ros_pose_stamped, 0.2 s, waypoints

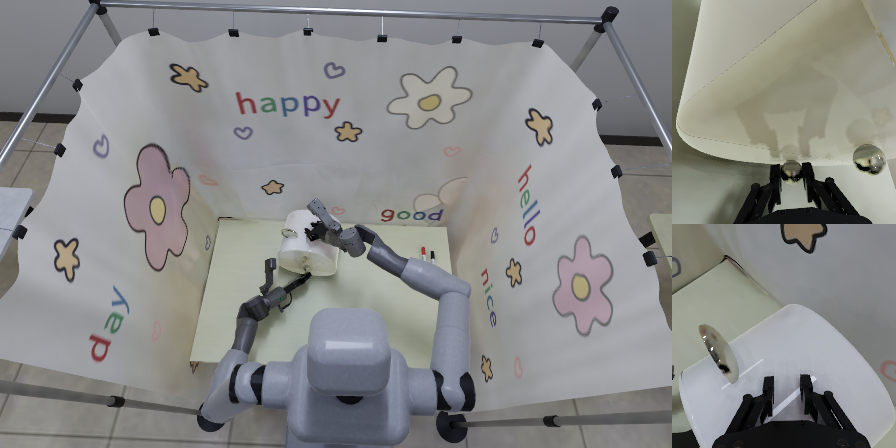R 551 135 248, 52 58 -63, 74 -67 0, 25. L 444 152 47, 68 -60 -43, -8 -64 77, 21. Camera -86 38 1427, 49 0 -87, 3 -100 1
right_pose: {position: {x: 0.5505, y: 0.1350, z: 0.2477}, orientation: {x: -0.825, y: -0.365, z: -0.395, w: 0.176}}
right_gripper: {position: 0.0245}
left_pose: {position: {x: 0.4441, y: 0.1522, z: 0.0468}, orientation: {x: 0.836, y: 0.121, z: 0.345, w: 0.409}}
left_gripper: {position: 0.0211}

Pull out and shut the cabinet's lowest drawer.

right_pose: {position: {x: 0.5471, y: 0.1321, z: 0.2369}, orientation: {x: -0.829, y: -0.367, z: -0.384, w: 0.174}}
right_gripper: {position: 0.0258}
left_pose: {position: {x: 0.4441, y: 0.1522, z: 0.0469}, orientation: {x: 0.836, y: 0.120, z: 0.345, w: 0.409}}
left_gripper: {position: 0.0134}
